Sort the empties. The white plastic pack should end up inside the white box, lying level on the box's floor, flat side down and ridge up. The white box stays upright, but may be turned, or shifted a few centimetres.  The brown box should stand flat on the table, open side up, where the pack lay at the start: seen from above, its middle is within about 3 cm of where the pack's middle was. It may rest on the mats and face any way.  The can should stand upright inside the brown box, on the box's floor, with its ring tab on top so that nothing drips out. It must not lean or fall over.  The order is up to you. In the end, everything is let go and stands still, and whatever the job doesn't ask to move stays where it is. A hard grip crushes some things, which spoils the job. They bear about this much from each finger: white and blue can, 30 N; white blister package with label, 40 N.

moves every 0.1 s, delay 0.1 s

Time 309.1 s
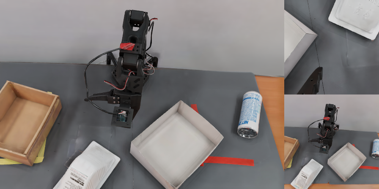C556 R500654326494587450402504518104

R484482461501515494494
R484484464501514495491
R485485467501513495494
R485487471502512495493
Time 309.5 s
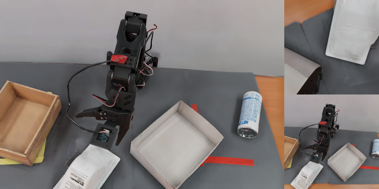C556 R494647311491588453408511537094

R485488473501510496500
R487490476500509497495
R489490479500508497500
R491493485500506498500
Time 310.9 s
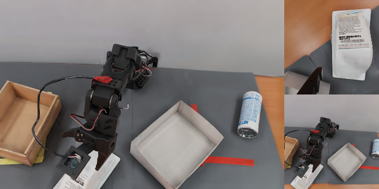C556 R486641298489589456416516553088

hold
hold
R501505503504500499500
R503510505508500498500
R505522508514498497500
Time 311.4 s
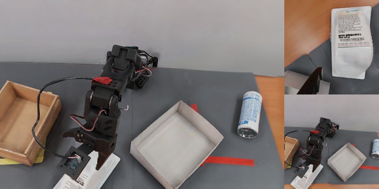C556 R487643299490592462417514554088

R507530510517497496500
R506530507514497497500
R503527503510498498500
R502522500506499499500
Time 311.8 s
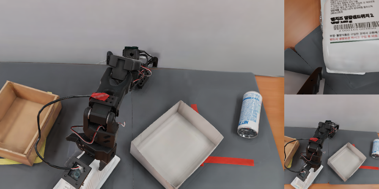C556 R488654302495598481417507556088

R503519500505499499500
R500509500502499500460
R498504501501500500460
R500502500500500500460
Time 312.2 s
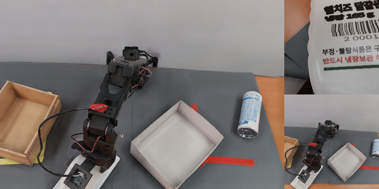C556 R488658303497599485418505556058

R500501499499500500473
R501501498499498500478
R501501498499498500478
R502501498499499500478
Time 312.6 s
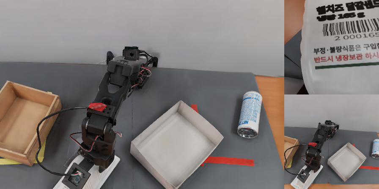C556 R487658303496599485418506557053

R502501498
R501501498
hold
R501494500498500501490
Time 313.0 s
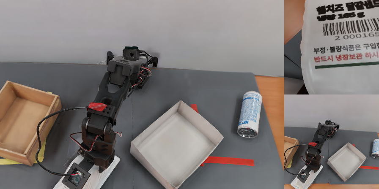C556 R487658303496599485418506557053

R500487502496500501490
R502465505491498503490
R505445507487495504490
R513444507485481508490
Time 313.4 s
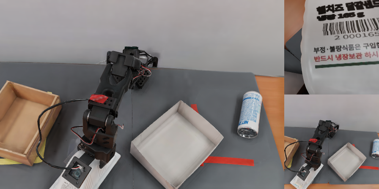C556 R487648304493596474417509555053

R522457509490467511490
R526469509493463512490
R524476508494463512490
R524481510496463513490
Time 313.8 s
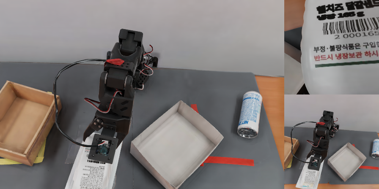C556 R496635307495592461400497506053

R523480511495463513490
R523483511496464513490
R523486511496464514490
R521489512498463514490
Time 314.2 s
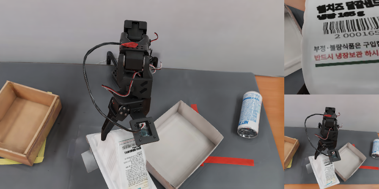C556 R505629309499589454414476455053

R521491512498463515490
R520495512499464514490
R520496513499464514490
R519498513500463515490
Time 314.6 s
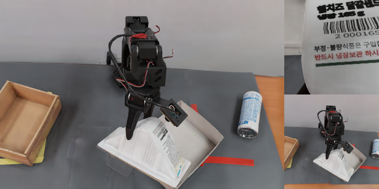C556 R513628313505589454456461419053

R518499513500464514490
R517502514501464514490
R517502515500463514490
R516503515501464514490
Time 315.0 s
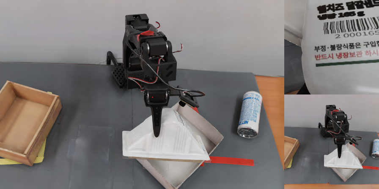C556 R521629317509591459513458410053

R515504514501465513490
R513505514501467512490
R512505514501468511490
R509503511500476508490
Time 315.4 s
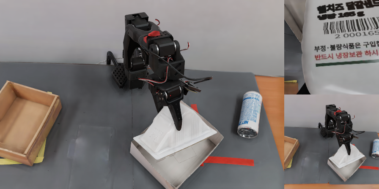C556 R526632321512593465561466428053

R506501508500485505490
R503499505500492502490
R501498503
R500498504
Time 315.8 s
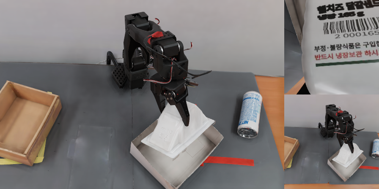C556 R528632322512594467571469436053

R500497503
R500498503
R500498503
R501498502
R500499502
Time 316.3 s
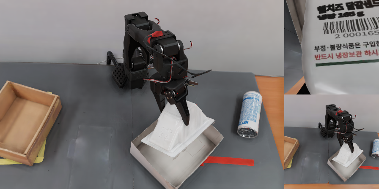C556 R528632322512594468571469437053

hold
hold
hold
hold
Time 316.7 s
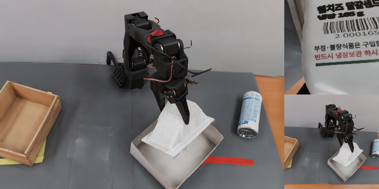C556 R528632323512594467571469437053

R504506500504502500490
R509512500508503501490
R507523497513504504490
R504530495517505507490
R504531495516504507490
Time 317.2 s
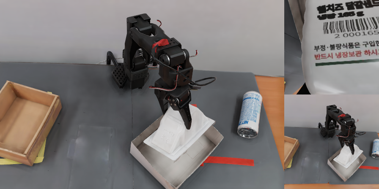C556 R530640322507598482570483431053

R504531496515504507490
R504529496513503506490
R504527496511502505490
R503521496508502504490
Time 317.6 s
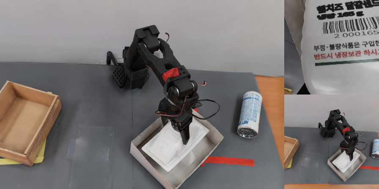C556 R531651322498600502568503427053

R502517496507502503490
R501509497503502502490
R501505499
R500504500
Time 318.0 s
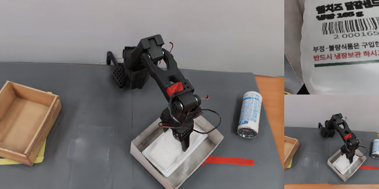C556 R532654321496600507567508427053

R500504500
R500504500
R500504500
R500503500
R500503501
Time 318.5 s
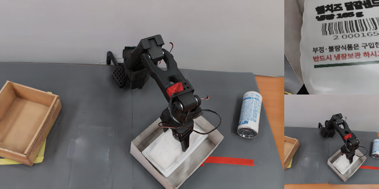C556 R532654321496600507567508426053

R500502501
hold
hold
hold
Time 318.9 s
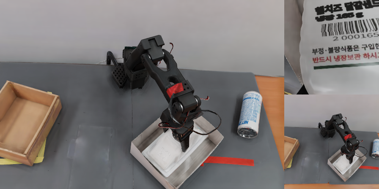C556 R532655320495600507567508426053

R500501500500500500523
R500500500500499500523
R500499499499499500519
R500497498498500499505
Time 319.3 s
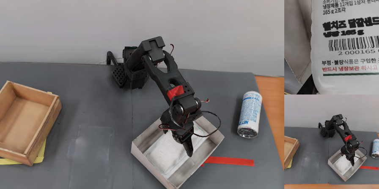C556 R532656321494599509567511426074

R500497499
R500498499
hold
R499490501497501498500
R498482501494501497500
R510467503485498492500
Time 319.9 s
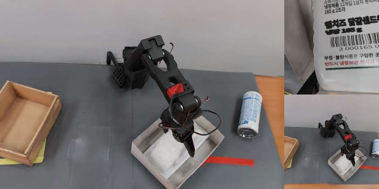C556 R532652320497600504567505426075

R523459505479495488500
R544474514483489488500
R558493520491485491500
R563505526495484492500
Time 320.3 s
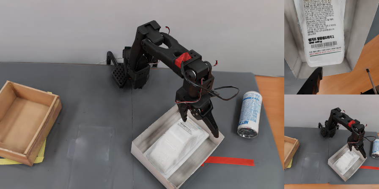C556 R548642326513598483575480438075

R563508525496485490500
R561510530497486490500
R560511533498487490500
R554511536499488490500
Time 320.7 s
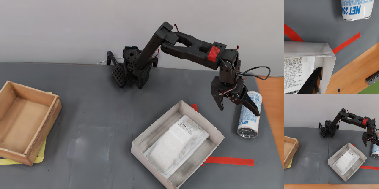C556 R574646338530594482582465455075

R548511537500489490500
R533507528500492493500
R520505518500496496500
R509502506
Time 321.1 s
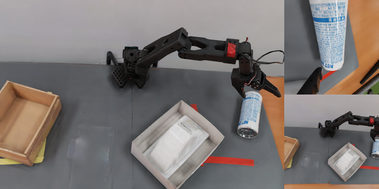C556 R589648349543589486582455465075

R502501502
hold
R498501500
R497507496500500503500
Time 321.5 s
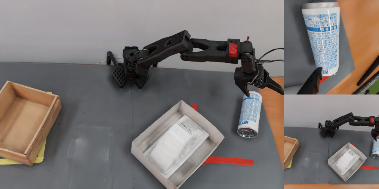C556 R590648349544589486582454466075

R495512492500500505500
R491525486500500509500
R488538481500499512500
R492538484500500509500
R498532491500500504500
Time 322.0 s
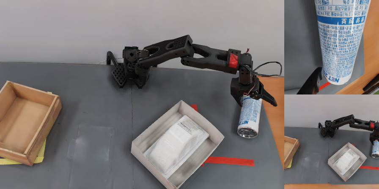C556 R588660345533593487588464467075

R500524495
R499522496
R501511495500501500460
R503504495499501499460
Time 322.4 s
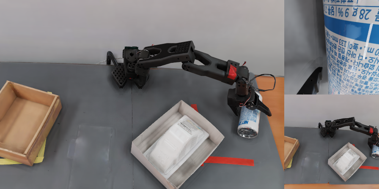C556 R588669345531594488589467468064

R502499495499501498466
R498503497500501501481
R498501497500501501481
R498501497500501501481
